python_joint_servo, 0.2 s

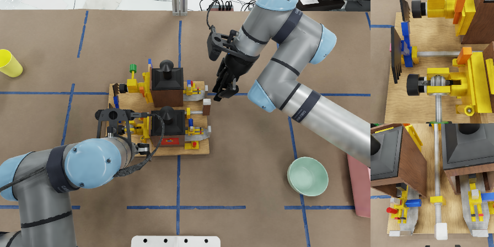R joints 49 -48 77 -75 146 -28, 528 -123 138, -29 34 -90, 96 2 -29, 34. L joints -18 -119 -116 -82 -82 -79, 361 137 131, 33 3 -94, 3 -100 -3, 23. Camera 187 -18 796, 35 -1 -94, 0 -100 1
right.servo_j([0.851, -0.833, 1.342, -1.301, 2.554, -0.493])
right.gripper.move(0.034)
left.servo_j([-0.316, -2.082, -2.030, -1.427, -1.433, -1.375])
left.gripper.move(0.023)

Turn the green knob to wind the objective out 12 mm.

left.servo_j([-0.316, -2.083, -2.030, -1.426, -1.433, -1.375])
left.gripper.move(0.036)
